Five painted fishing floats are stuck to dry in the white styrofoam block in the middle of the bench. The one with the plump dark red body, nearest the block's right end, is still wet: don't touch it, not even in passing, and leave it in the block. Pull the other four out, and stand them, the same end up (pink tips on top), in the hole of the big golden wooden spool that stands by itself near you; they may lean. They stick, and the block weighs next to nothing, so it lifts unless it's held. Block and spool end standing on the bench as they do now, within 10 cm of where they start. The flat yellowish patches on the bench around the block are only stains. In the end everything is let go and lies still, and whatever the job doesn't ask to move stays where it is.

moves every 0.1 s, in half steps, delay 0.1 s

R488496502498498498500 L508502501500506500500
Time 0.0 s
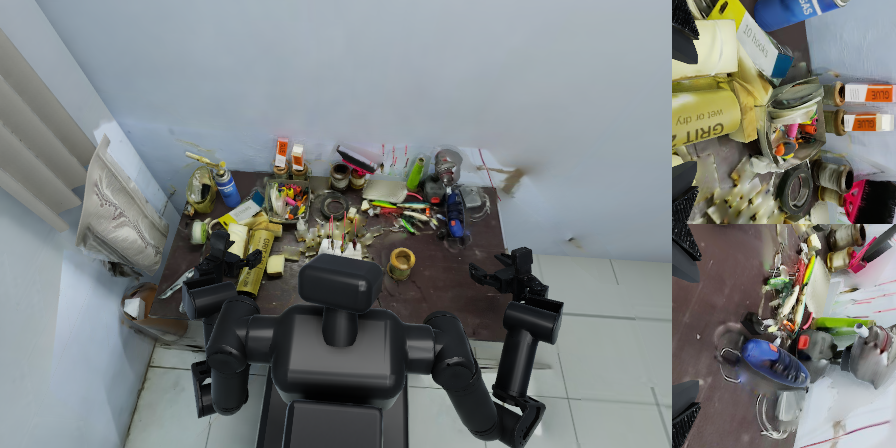C559 R620777387473557577594501533082e602755266 L428779398528558576594499467082e429769280

R478492502 L517504503500512500500
R454480506495494497500 L535512504500522498500
R436474507491492495500 L547518504502530498500
R451478509495494495500 L533514502500522498500
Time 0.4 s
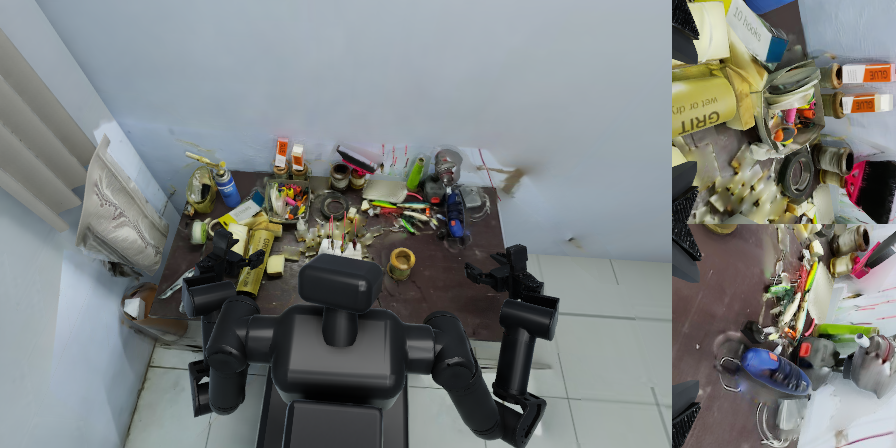C559 R614776387472561574594501535082e603755267 L433780399536557573590499456082e427768280

R450478507495494497500 L533516502500522498500e461486499
R440478504491494495500 L546514506502528498500e452484504
R444474508495492495500 L535516502500524500500
R444474508495492495500 L537516502500524498500
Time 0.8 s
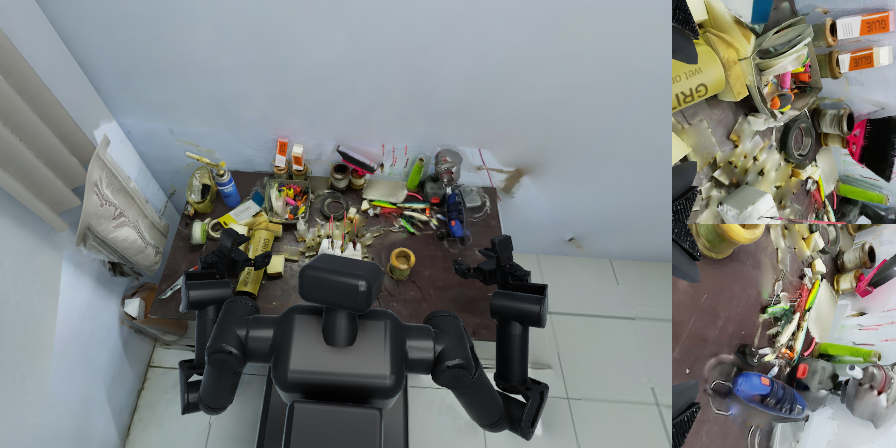C559 R604771388471565570592500538082e607754272 L441782400549556567581498441082e420766281

R438476507491492495500 L545516504500530498500
R445474510495492497500 L538514506500524498500
R447474509495492495500 L538512506502526498500
R438476507491494495500 L548514506502530498500
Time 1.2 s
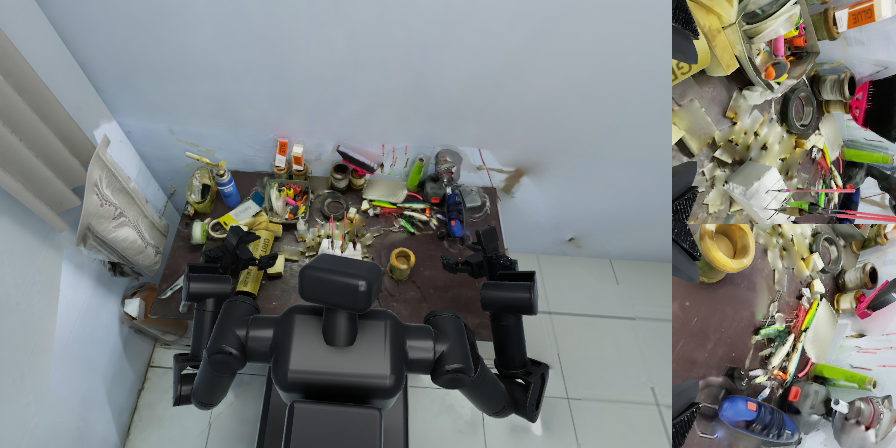C559 R593768389469569565591500543082e612752281 L449785401561555557569498428082e415765285

R453474508495494495500 L538512506500524500500
R454470506491498493500e578408549 L539510505502526498500
R438460507490496492500e574402574 L546514506502530498500
R444460506491496493500e566402562 L538512506500524498500
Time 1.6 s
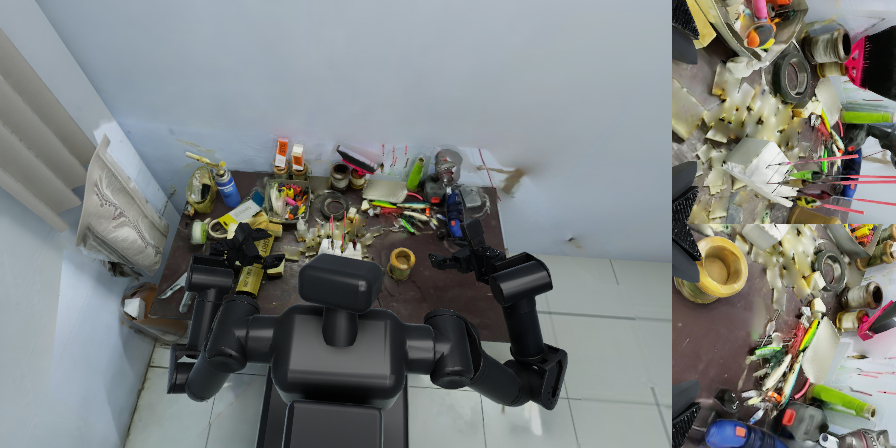C559 R583765390468573561588500547082e621742288 L457787402571554545554498416082e411764291

R436458505489494494500e571368557 L539510505502526498500
R434460507488496492500e570332551 L546512506502530498500
R456480506489498494500e547360535 L538512506500524500500
R458490503489496494500 L542512507502526500500
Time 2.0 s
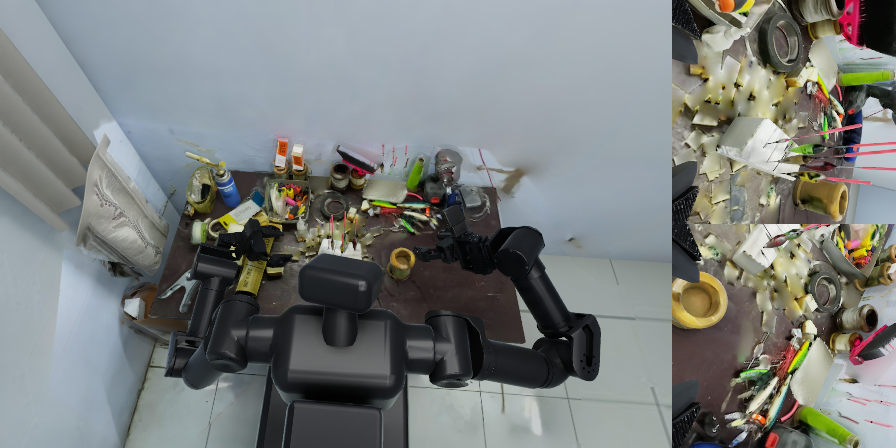C559 R570758391468577555586499551082e633717298 L465790403579553531538498407082e409763299

R452484502491496495500 L550514506502534498500
R474490501495498493500e486312515 L533510504500522498500
R484508493495496495500e485426517 L513502506500508500500
R481504495494496499500 L525508504502516500500
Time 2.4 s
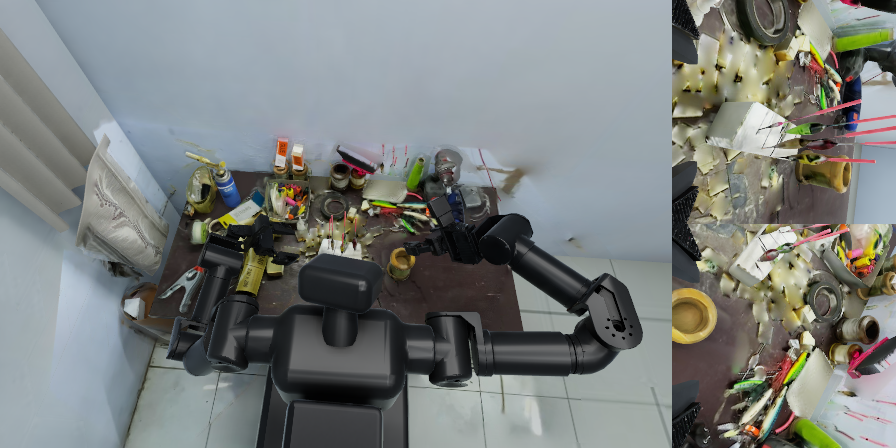C559 R563755392469581551585500552082e634682301 L472792404584552518522498402082e408763308

R480492501 L541512505502528498500
R484494503 L538510506502524498500
R492498501 L530508507502520500500
L525508504500518500500
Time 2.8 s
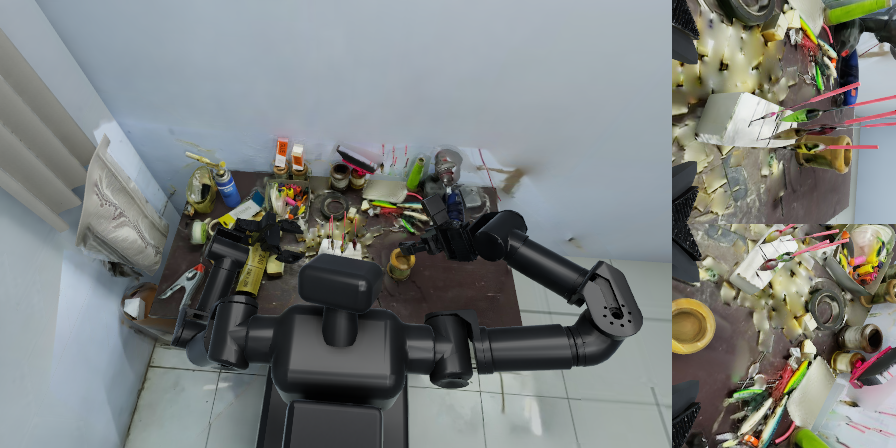C559 R560754392469582549584500554082e632675304 L479794404586551506507499400082e410762316

L523506506500516498500
L519504505502512498500
L517504503500510500500
L512504500500508500500
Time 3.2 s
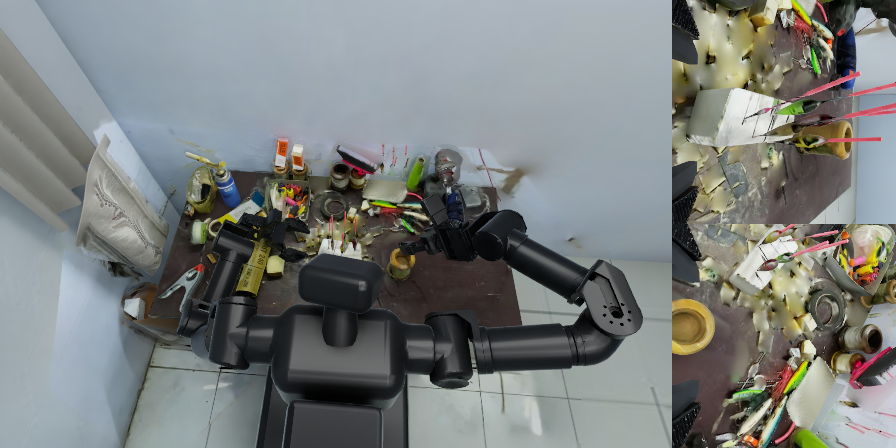C559 R559754392469582549584500554082e632675305 L483795405586550497497499400082e412762322

L511502502500506500500
L510504500500506500500
L513504502502508500500
L513504502500508500500e495490519
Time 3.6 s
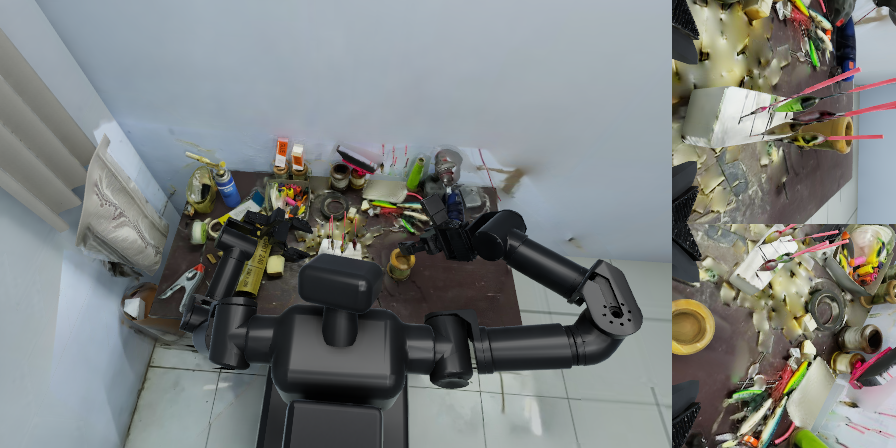C559 R559754392469582549584500554082e632675305 L485796405586550493492500400082e413762325

L506502501e492490514
hold
hold
hold
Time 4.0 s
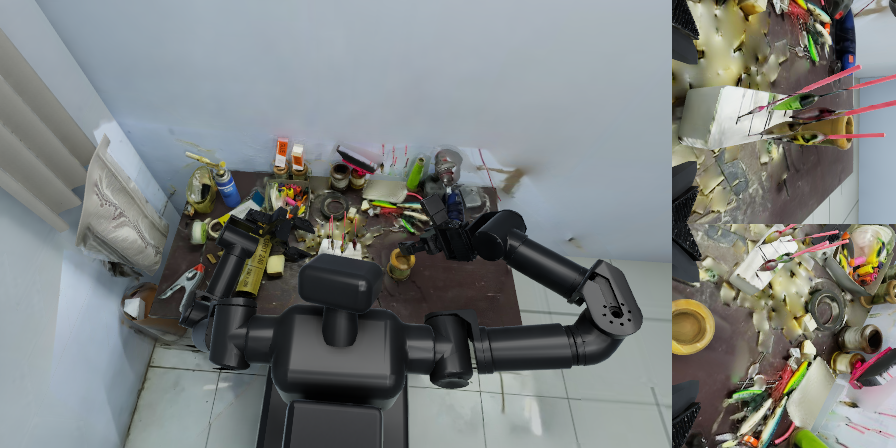C559 R559754392469582549584500554082e631674305 L486796405586550491490500401082e413761327

R486498502500504498500 L509506494
R472496505500510498500 L519512491
R452492504500516498488 L528518487
R436490505500522498488 L532520488
R442492504499516496490 L529516491
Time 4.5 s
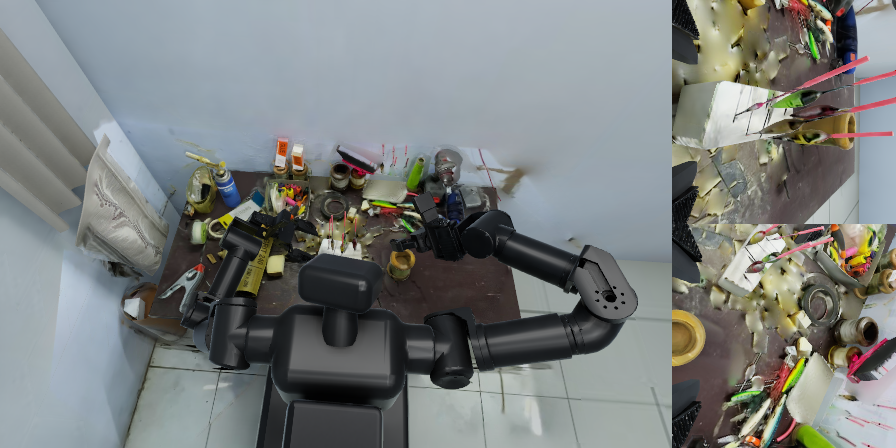C559 R553752393475582551590500544079e626666311 L490799404586550491490500401082e414762326

R441494502499516496486 L525516494
R436490507500522498490 L526516496
R434490505500520498493 L526516496
R432488506502520498487 L522512496
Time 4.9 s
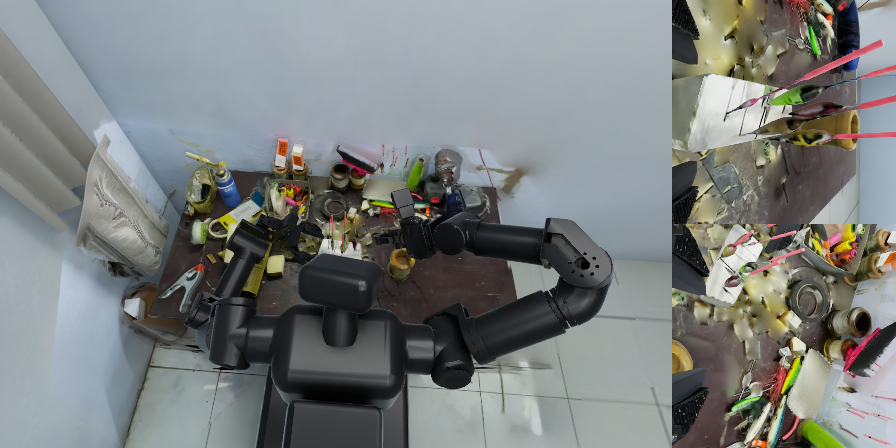C559 R541750394485583554595498530064e614654323 L495801403586550491490500401082e417763326

R428486506502522498489 L516510497
R430488506500518498492 L512508498
R430488508502518498487e434502566 L508504499500500500460
R429484512502524498490e435516570 L504502501500500500460
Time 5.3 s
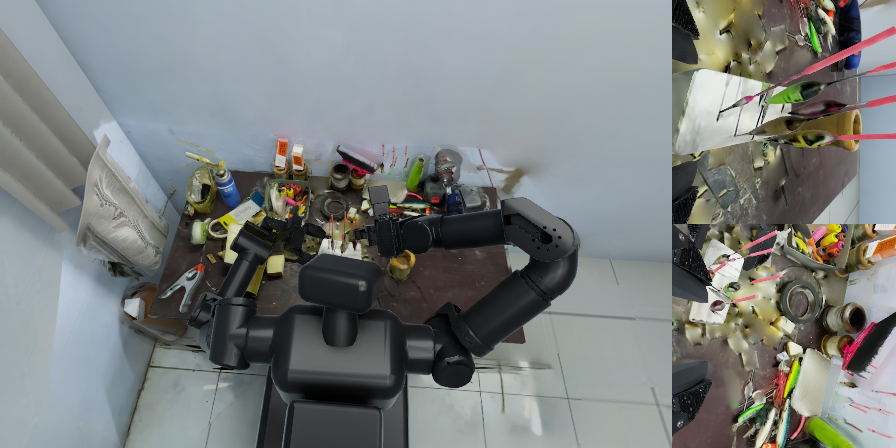C559 R528748395495583556599496514052e599649335 L498803402586550491490499401081e418764326

R428488506500520500492 L502502502500500500460
R427484511502520500488 L500502500502500500460
R427482513502524500490e425528560 L500502500500500500460
R429482512502520500492e437540560 L500502500500500500460
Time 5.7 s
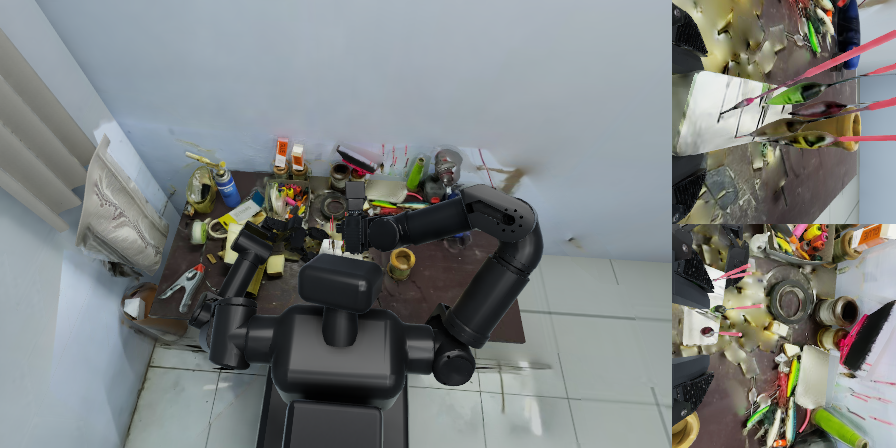C559 R515746397507583556600493497040e584650347 L498803403586550491489500401063e419764326

R427492511498522502488 L500502500500500500460
R431492512500522500490
R439490513502520500493e433538536
R460506517500514502494e461548533
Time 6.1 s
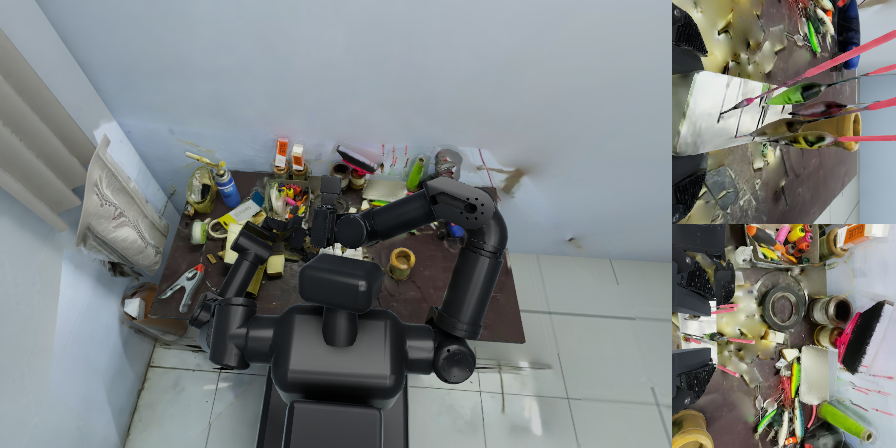C559 R502744399517582554598492482028e570657356 L498803403586550491489500401063e419764326

R475520521498510502500
R489522520498508500500
R493516517e493538519
R498510513500504500500e503540520
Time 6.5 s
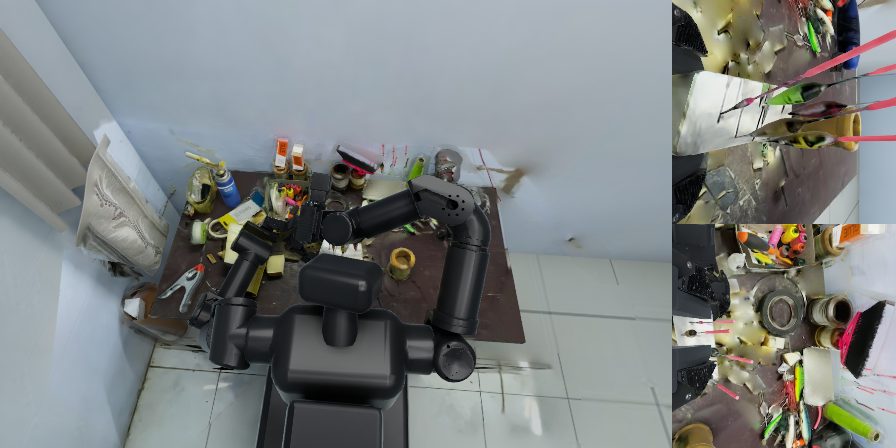C559 R497746402520582553597492476024e564663361 L498803403586550491489500401063e419764326

R499514506
R500508510
R504508511
R506510511
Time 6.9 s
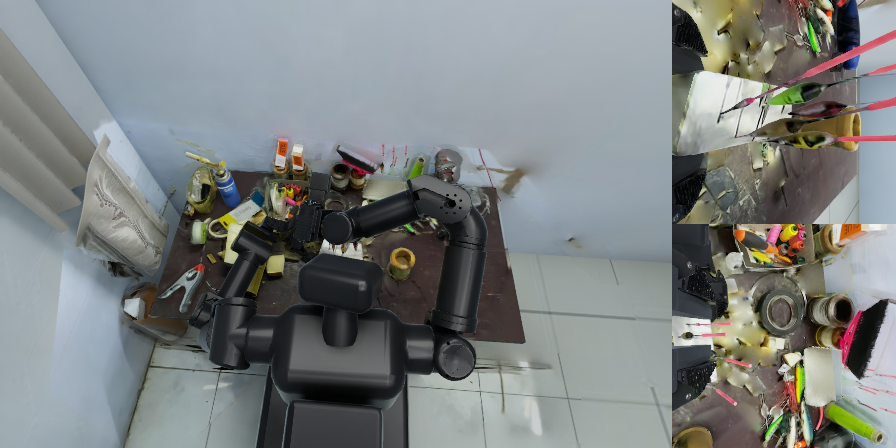C559 R497749403520583552597492475024e564668363 L498803403586550491489500401063e419764326

R506512511
R506510511e505518507
R506506509e505516507
R503504504
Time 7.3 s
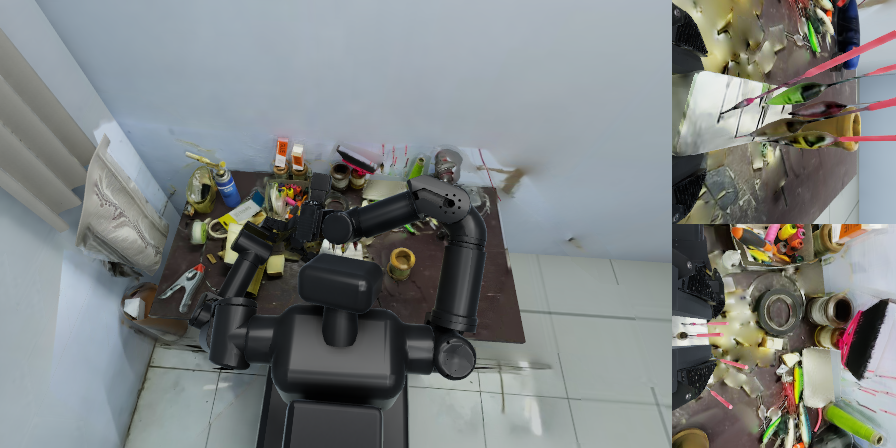C559 R498751404520583553597492475024e565670364 L498803403586550491489500401063e419764326

R501498504
R501498504
R501498504
R501498504
R501498504
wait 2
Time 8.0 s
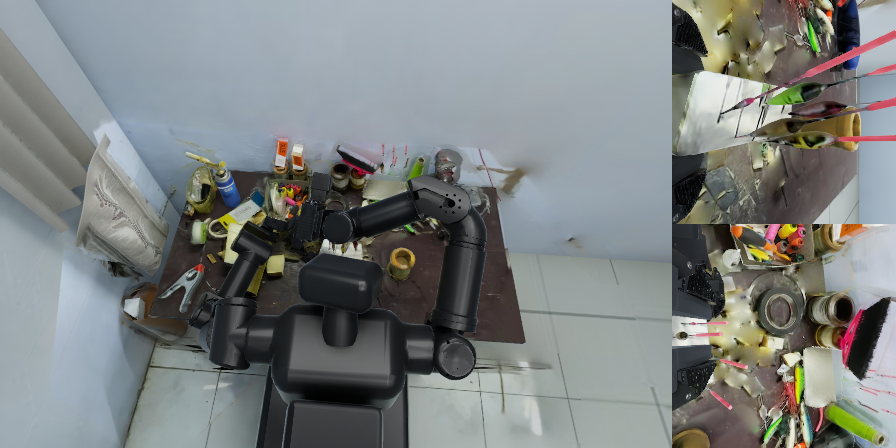C559 R498751404520583553597492475024e565671365 L498803403586550491489500401063e419764326

hold
R505512507
R511526514
R512524510
R510520510
R506518513
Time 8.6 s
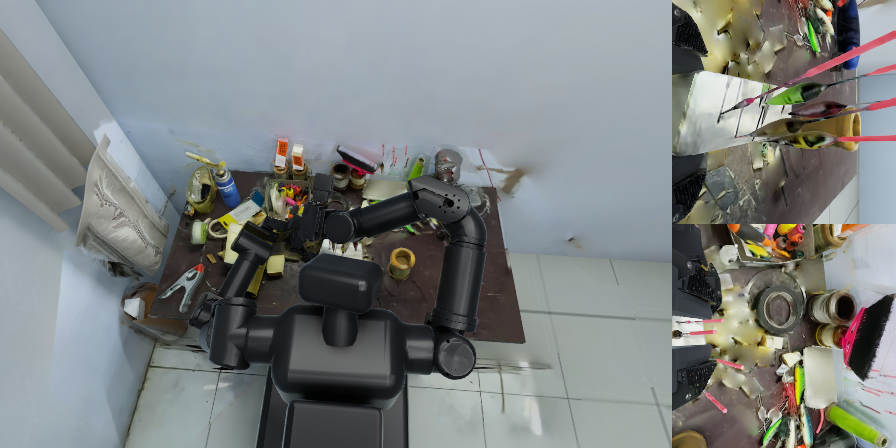C559 R499754406520583553597493475024e566672365 L498803403586550491489500401063e419764326

R508518511
R505510503500500500476
R502504502500500500476
R502502502500500500484
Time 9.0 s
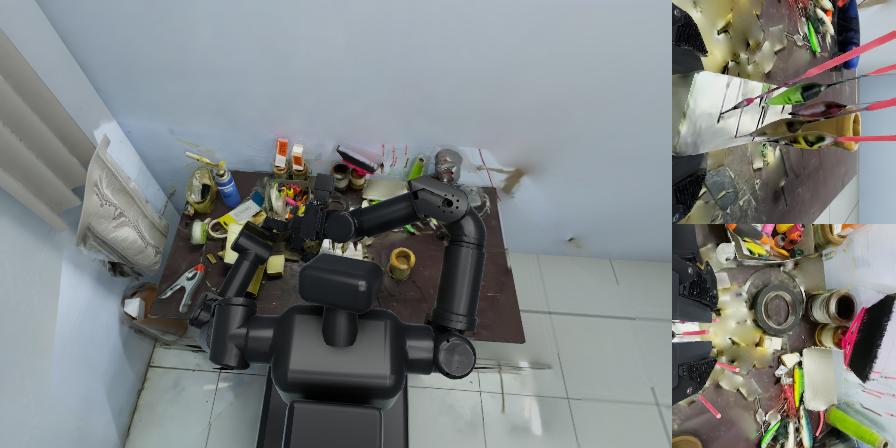C559 R499756408520583553597493475010e566673365 L498803403586550491489500401063e419764326

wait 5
R502500500
R502496500
R502490500
R500484500
R500478500
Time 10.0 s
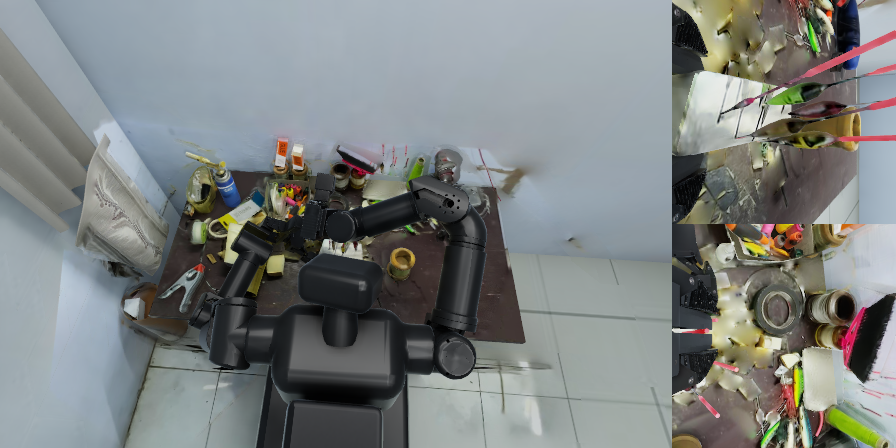C559 R500756408520583553597493475004e566673365 L498803403586550491489500401063e419764326

R500476498
R498482500
R498490500
R498494500
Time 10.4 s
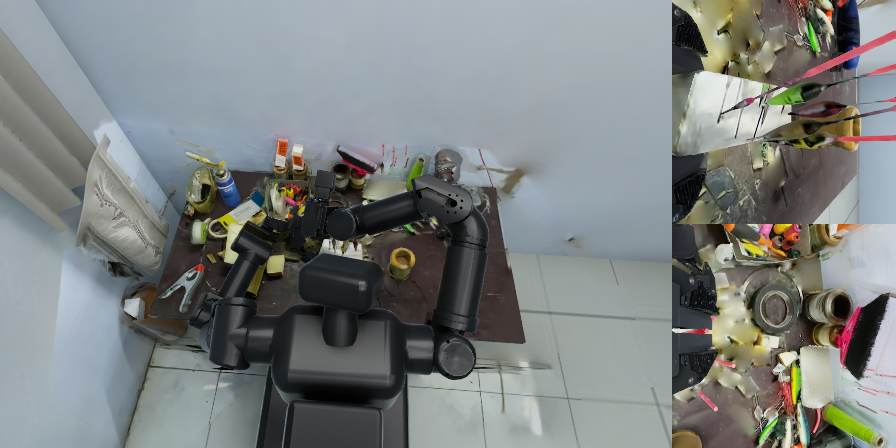C559 R500753408520583553597493475004e567672365 L498803403586550491489500401063e419764326

R498496500
R498496500
R498494500
R498494500
R498496500
R498496500
R498494500
R498494500
R498496500
R498496500
R498480502
R499466504
R498446486502494502497
R498436464500490502497
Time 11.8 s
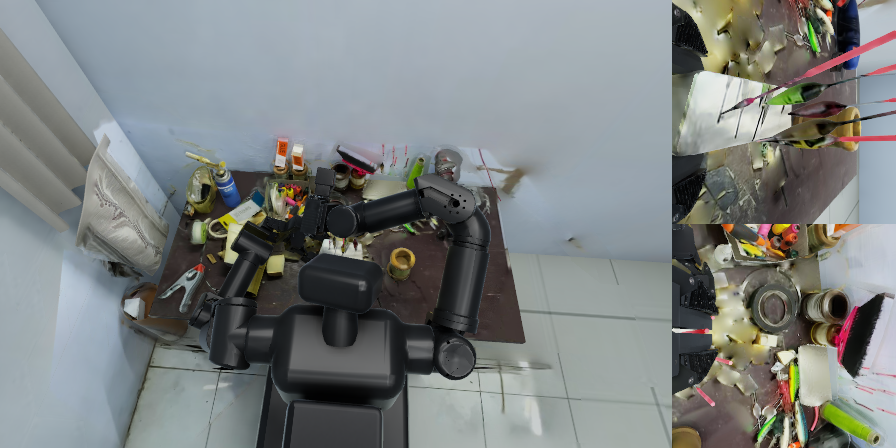C559 R500749408520583552597492476004e569670364 L498803403586550491489500401063e419764326

R505446444501482504497
R511460437501476506497
R513476445499480504497
R533484466499478504497
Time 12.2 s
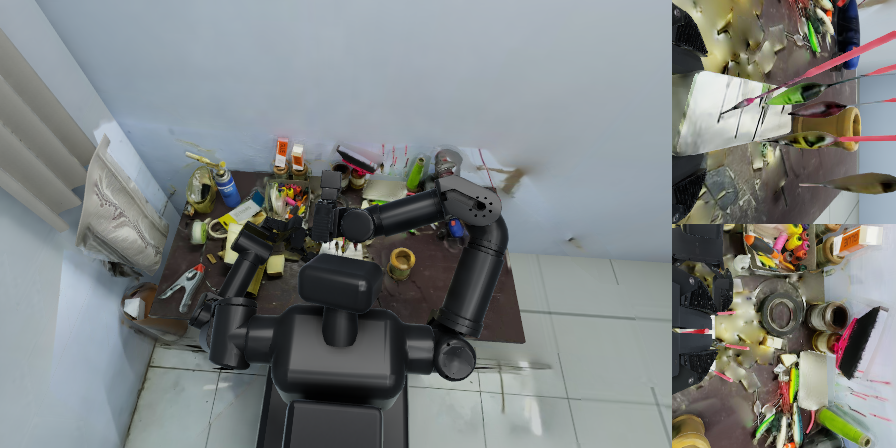C559 R502741398512583554599495487004e579666360 L498803403586550491489500401063e419764326

R553490481499472506497
R551492489501478504497
R552498495500478502497
R559498502499474504497e591506441
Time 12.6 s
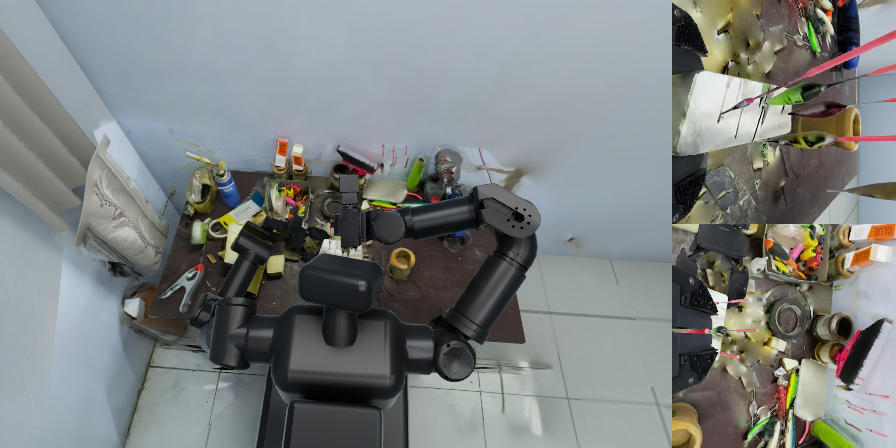C559 R511739395499584554600498504004e596667353 L498803403586550491489500401063e419764326

R566498505499478504497e590510436
R566496505499476504497
R570498504499474504497
R568496508499478504497
